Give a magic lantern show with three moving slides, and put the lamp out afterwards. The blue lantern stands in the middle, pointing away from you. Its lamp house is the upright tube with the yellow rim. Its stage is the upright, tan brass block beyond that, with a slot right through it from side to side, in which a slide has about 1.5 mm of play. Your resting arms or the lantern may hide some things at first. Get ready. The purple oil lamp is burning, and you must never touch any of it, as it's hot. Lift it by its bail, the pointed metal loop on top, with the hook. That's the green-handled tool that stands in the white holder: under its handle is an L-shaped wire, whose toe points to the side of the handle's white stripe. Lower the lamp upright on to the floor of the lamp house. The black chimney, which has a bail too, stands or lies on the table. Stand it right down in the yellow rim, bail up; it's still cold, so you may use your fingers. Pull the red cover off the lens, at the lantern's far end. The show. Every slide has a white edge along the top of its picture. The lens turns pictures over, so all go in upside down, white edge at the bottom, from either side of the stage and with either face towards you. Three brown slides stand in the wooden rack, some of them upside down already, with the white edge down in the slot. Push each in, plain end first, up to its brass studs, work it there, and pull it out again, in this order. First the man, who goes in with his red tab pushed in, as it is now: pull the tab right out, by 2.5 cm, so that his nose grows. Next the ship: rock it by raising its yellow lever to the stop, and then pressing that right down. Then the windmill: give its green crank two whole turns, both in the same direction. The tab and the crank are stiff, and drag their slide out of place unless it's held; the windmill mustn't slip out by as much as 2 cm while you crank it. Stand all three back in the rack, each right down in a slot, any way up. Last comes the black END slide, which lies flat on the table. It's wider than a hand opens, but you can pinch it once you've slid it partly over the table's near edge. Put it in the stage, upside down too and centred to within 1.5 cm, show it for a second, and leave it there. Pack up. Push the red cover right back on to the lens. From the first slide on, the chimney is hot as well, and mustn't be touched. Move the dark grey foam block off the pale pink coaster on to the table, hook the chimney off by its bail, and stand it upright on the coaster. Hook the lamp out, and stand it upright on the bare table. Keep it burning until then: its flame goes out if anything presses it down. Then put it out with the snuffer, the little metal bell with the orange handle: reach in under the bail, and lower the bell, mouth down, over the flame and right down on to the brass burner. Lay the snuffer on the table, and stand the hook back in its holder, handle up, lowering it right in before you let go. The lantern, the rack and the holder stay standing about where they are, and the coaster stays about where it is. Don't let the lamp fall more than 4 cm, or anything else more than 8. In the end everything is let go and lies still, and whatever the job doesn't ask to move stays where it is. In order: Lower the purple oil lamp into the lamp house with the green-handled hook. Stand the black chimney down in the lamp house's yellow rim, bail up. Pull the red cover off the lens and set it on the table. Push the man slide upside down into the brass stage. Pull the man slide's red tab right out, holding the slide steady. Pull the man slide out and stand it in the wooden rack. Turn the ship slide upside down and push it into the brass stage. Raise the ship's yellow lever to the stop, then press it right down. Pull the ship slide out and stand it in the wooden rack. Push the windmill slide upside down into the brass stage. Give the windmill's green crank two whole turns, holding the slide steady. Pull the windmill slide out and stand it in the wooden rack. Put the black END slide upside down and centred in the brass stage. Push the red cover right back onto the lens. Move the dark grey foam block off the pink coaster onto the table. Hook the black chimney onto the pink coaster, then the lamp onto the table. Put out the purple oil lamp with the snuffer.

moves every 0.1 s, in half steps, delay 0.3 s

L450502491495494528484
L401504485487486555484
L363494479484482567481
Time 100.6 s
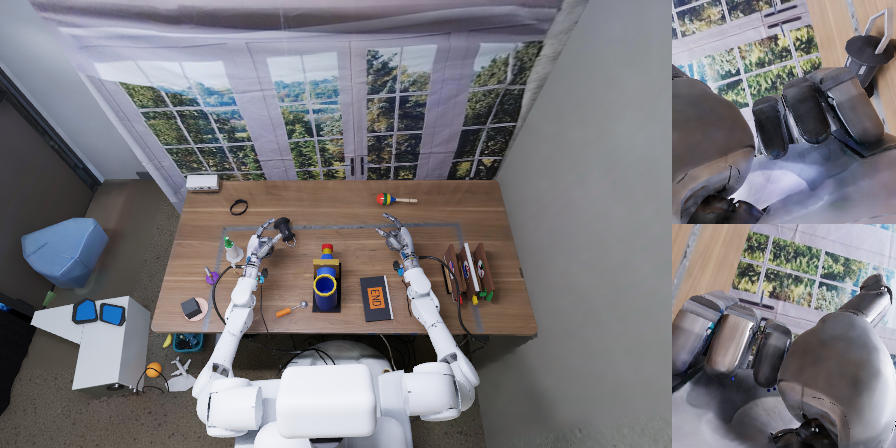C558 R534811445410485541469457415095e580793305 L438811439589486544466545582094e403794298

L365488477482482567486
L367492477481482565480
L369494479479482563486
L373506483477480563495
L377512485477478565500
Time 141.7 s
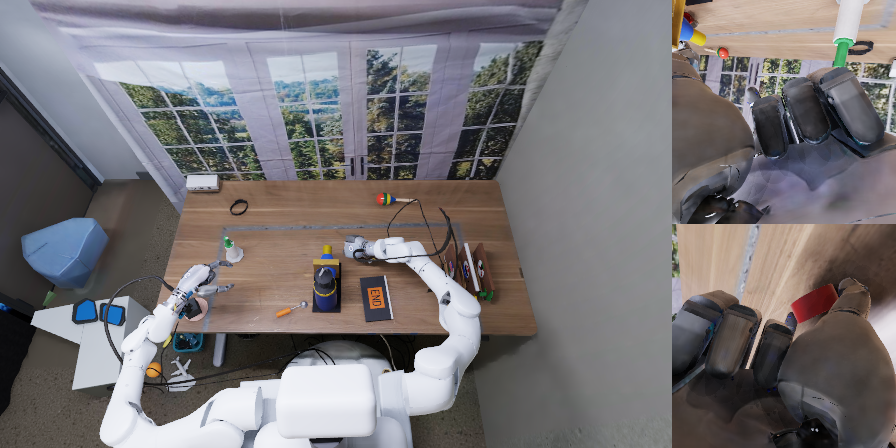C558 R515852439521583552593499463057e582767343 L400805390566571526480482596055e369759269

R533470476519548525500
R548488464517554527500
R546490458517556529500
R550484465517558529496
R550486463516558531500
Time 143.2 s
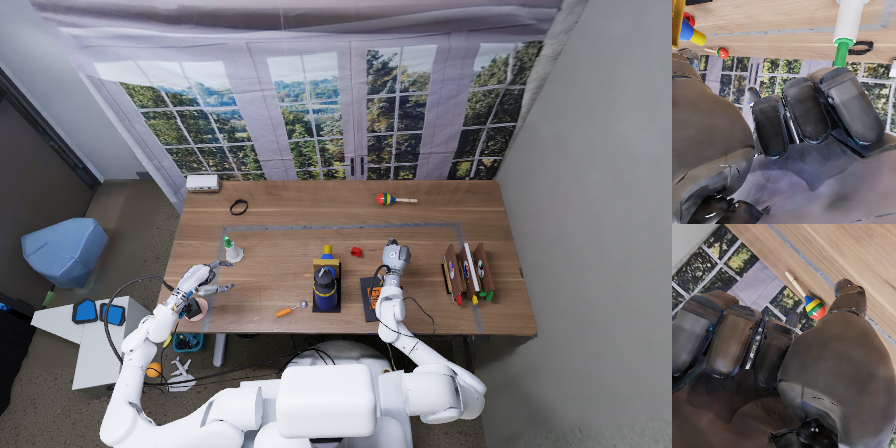C558 R551824421534581548469558425049e582795295 L400805390566571526480482596055e369759269

R602486459512556541495e413524471
R606488456512554543495e411520471
R625500443506554544500
R629506439504550544500
R623512438498540542500e471504486
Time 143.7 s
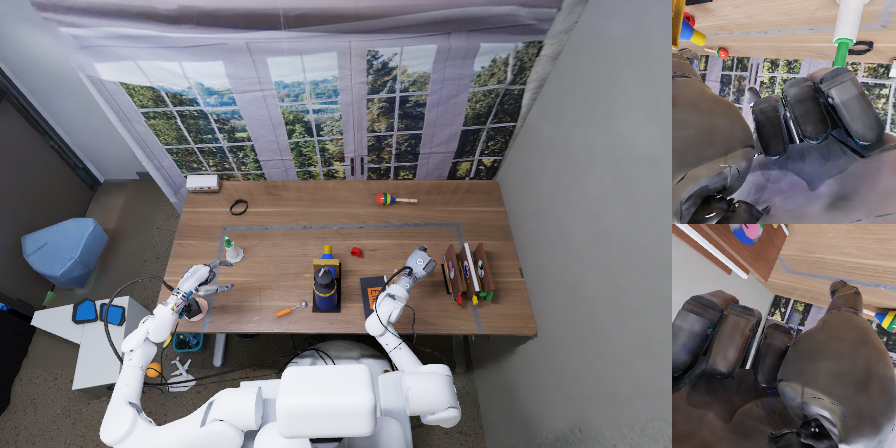C558 R569820414528585544424548456042e565801290 L400805390566571526480482596055e369759269

R613522438492530540500e471504482
R603528439490522532500
R589526447491516524500
R550514469493508512500e494500496
R523500489e480502499
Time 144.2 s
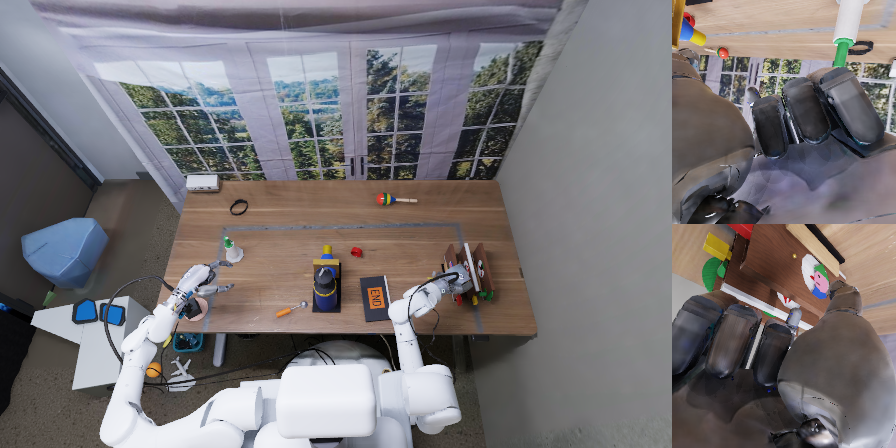C558 R599825398505594534401509491039e554803287 L400805390566571526480482596055e369759269

R504500498
R506496500
R504496500
R502496502
hold
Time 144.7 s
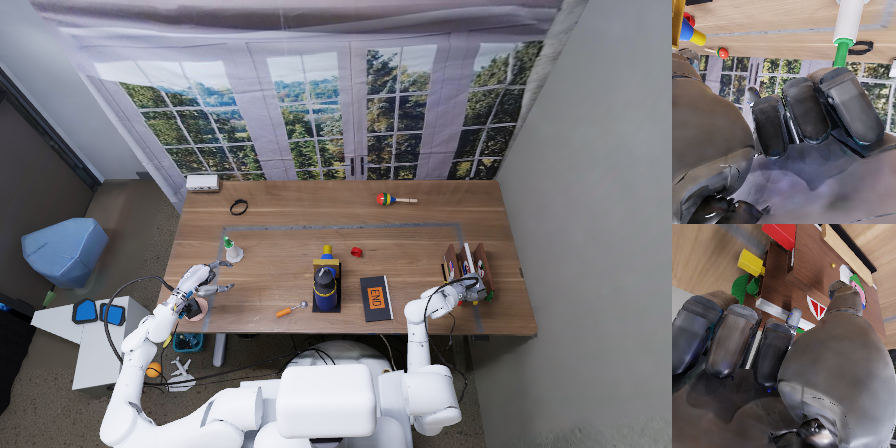C558 R607828393500595530400501495039e555803286 L400805390566571526480482596055e369759269

hold
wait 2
R500488500
R500474500
R500490498e470502502
R500514496502502502500e462502496
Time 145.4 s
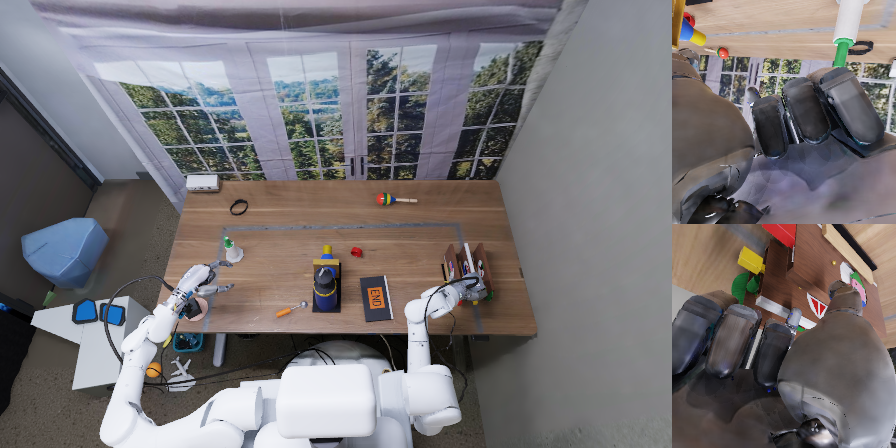C558 R607827393500595530400501495039e554803286 L400805390566571526480482596055e369759269

R498520492
R504508492
R502502496
hold
hold
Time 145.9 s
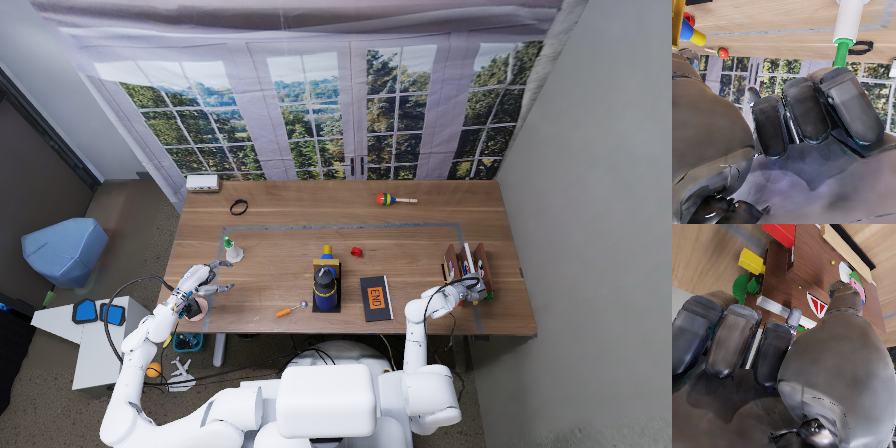C558 R607826392499595531400500496039e550803286 L400805390566571526480482596055e369759269

R500518502
R500534508
R498542508
R496538508e482500505
R495532510e480500507
R499528510
R502514506498500500462
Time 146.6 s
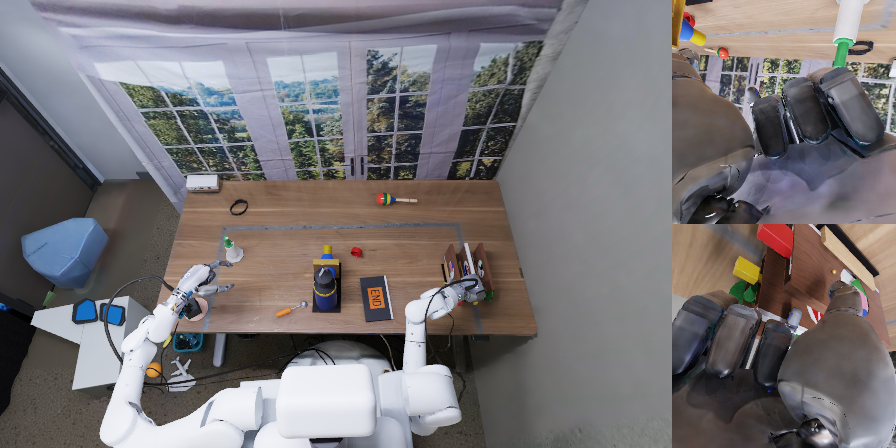C558 R608832394499595531400500496039e549803286 L400805390566571526480482596055e369759269

R500504504498500500462
R500498504500500500494
R498498504502500500494
R498498504502500500494
hold
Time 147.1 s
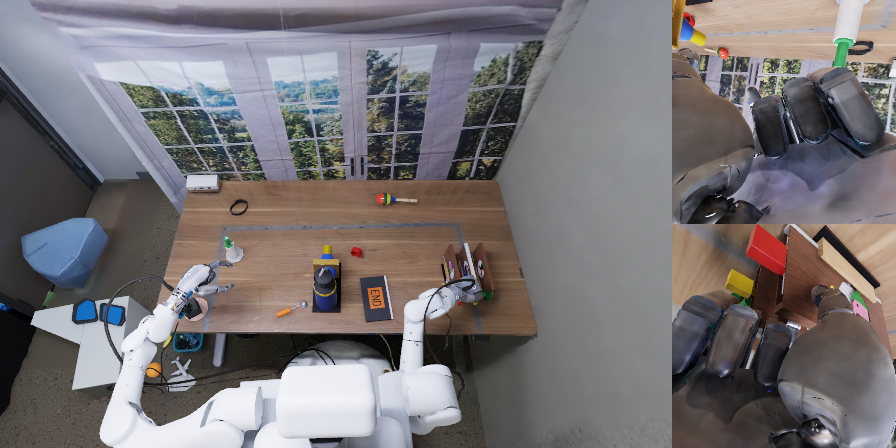C558 R607837395499595530400500496010e547803287 L400805390566571526480482596055e369759269

hold
R500476502 L551514519496506504494
R502454502 L600526535492510508494
R481442513502482500494 L632526541490514507493
R461442520504466500494 L632526543490514507495e512536547
R431462520506448500494 L632526543490516507493e521550553
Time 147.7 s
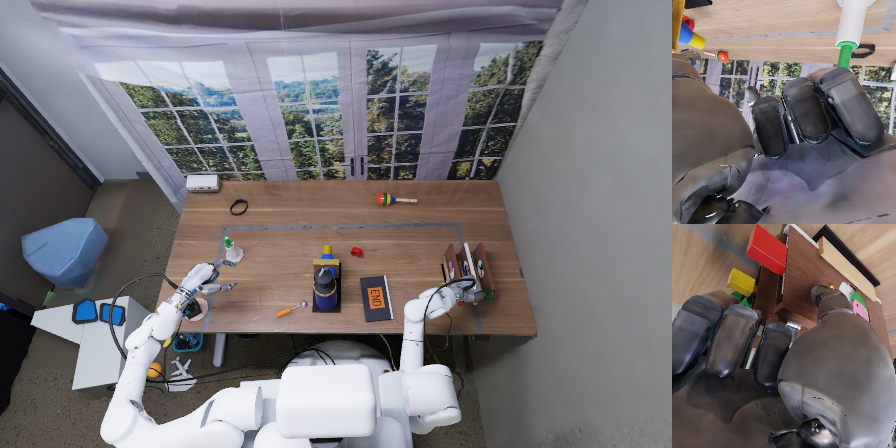C558 R607835394499596530400500497010e548803286 L405807393564573524482484597050e369760271

R419476520506438498494 L632520549492514506495
R413490515504434498494 L631518551492514506500
R417494516504434498494 L633518551492514506500
R417502514502436500494 L622514546492512504500
R419508516502436500494 L610510542494512504500
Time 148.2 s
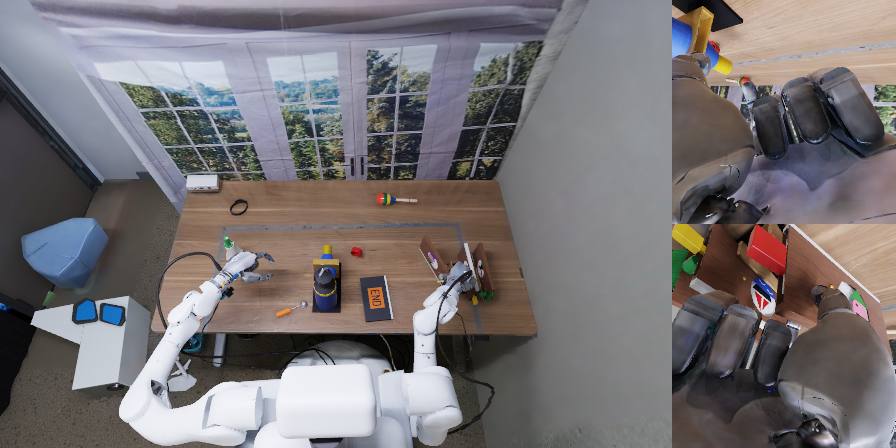C558 R591824401485594530410499456010e558802277 L436816403560580508494494600037e373768283

R419516518502436502494 L563504525498508502500
R421520518502438502494 L524496509
R419522520502436502494
R417520526502436502494
R425518524500448502494
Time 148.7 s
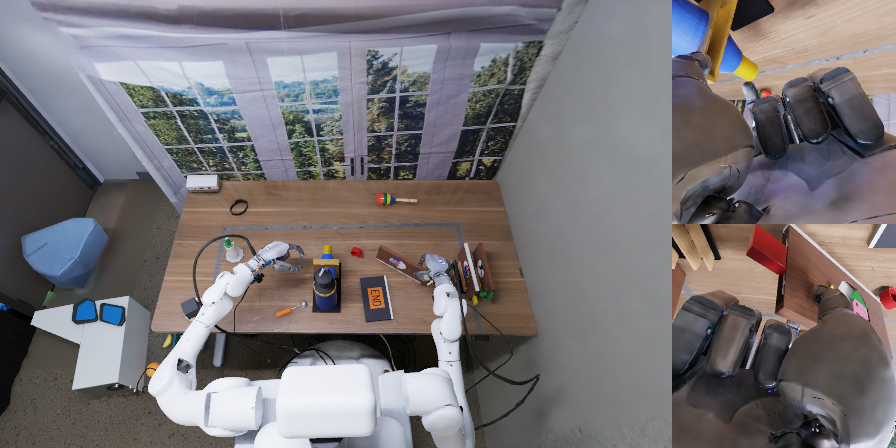C558 R566826406467593518452499412010e575797272 L459820411557582499503499600037e382777298

R425516520500458504494e532484572
R435512513500478502494e512492541
R450510507500494500494
R466504500
R484496501
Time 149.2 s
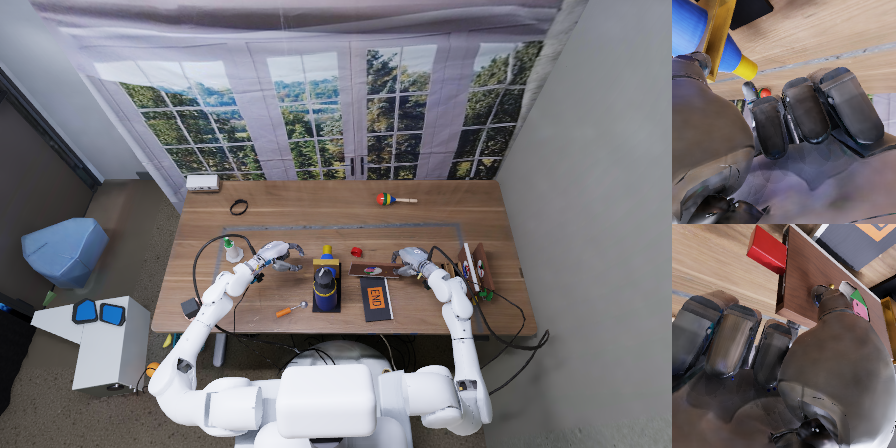C558 R546830410460592501496499400010e586793286 L459820412557582499503499600037e382777298

R498496504
R500496502
R500496502
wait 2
R494500502500502502494
R488502499
R488502497
R488502497500502502494
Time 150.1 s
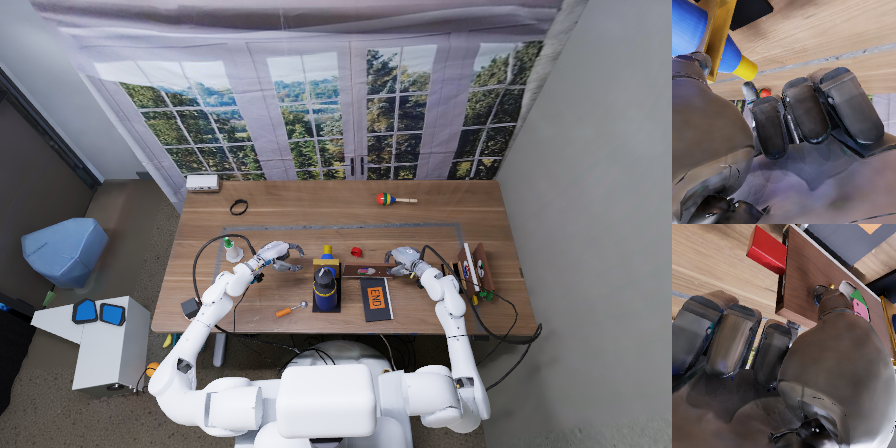C558 R541831410460592500498499400010e585794288 L459820412557582499503499600037e381777298

R486504497
R488506495
R488504497
R486504497
R488502497
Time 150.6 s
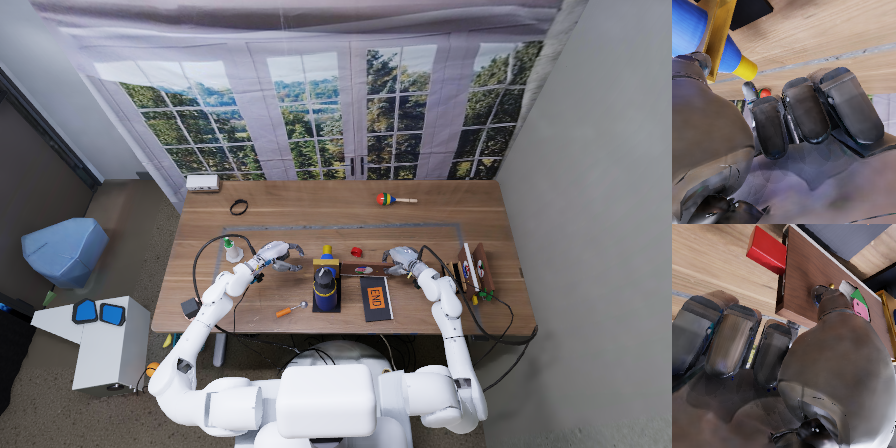C558 R538831411459591501496500400010e584795287 L459820412557582499503499600037e381777298

R494500498
hold
hold
hold
hold
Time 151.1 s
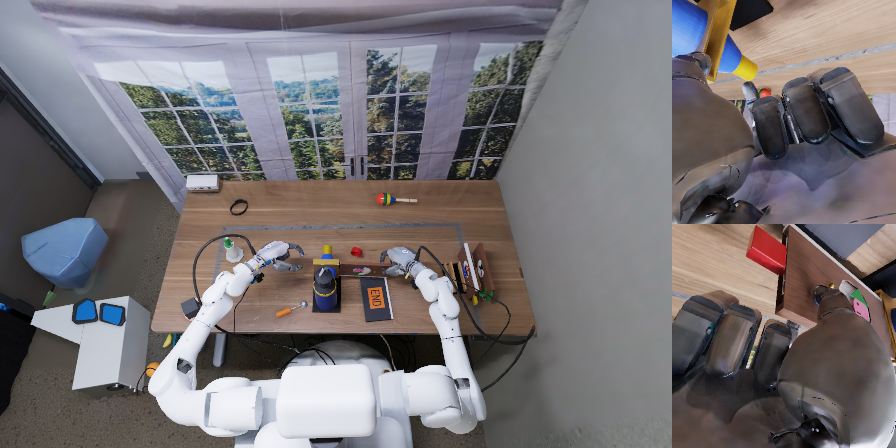C558 R536831411459591501496499400010e583795287 L459820412557582499503499600037e381777298

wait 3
R496508500
R494512500498500498494
R486504499498500494494
R480492499498500492494
R468484500500498492494
R462480500501498490494
R448482499500498492494
R440484501500498494494
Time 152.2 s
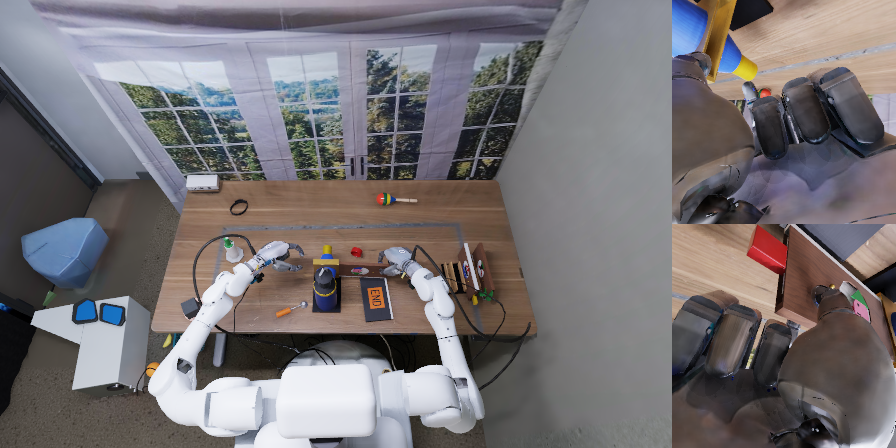C558 R534832410462593500495498400010e582796288 L459820412557582499503499600037e381777298

R430490500
R424492500
R422496500
R422498502
R434498501
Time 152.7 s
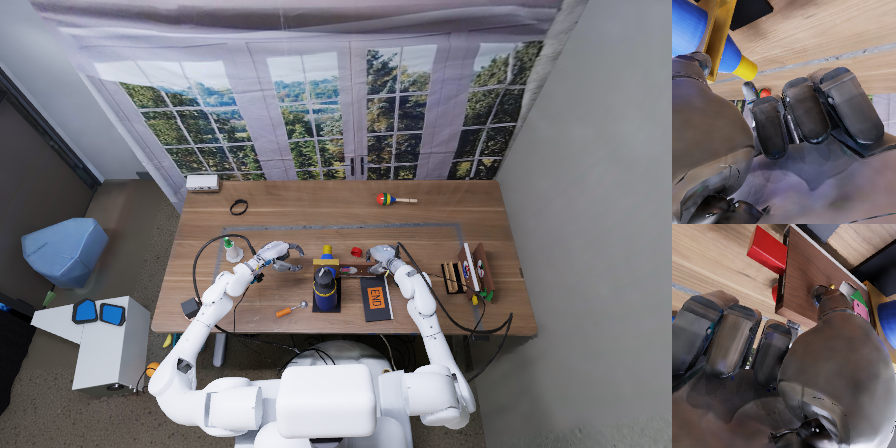C558 R523829411469595500495498400010e577798291 L459820412557582499503499600037e381777298

R446498499
R458500500
R462500500e489500515
R478500501e499498512
R490500499
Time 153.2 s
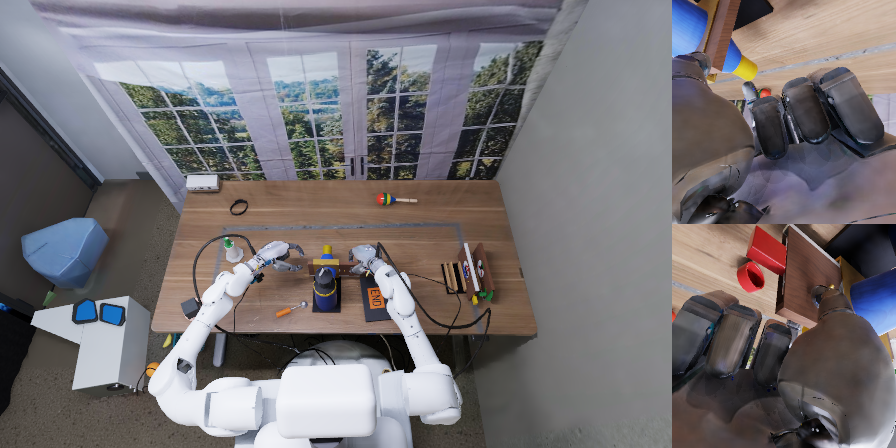C558 R505829411469595500496499400010e568800294 L459820412557582499503499600037e381777298

hold
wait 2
R500500500500500498526
R500500500500500498526
R500500500500500500516
R504500504
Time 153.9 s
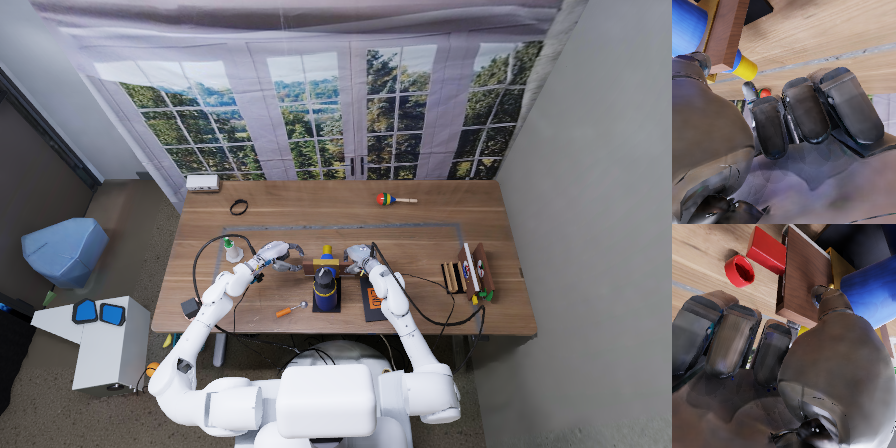C558 R502829411468595500496499400011e567800296 L459820412557582499503499600037e381777298

R504500502
R504500502
hold
R520510501502500504500 L512516501
R538522500501498510500 L524534499
R552534497497498510500 L532540498
R554536499497500510500 L532536498500498500500
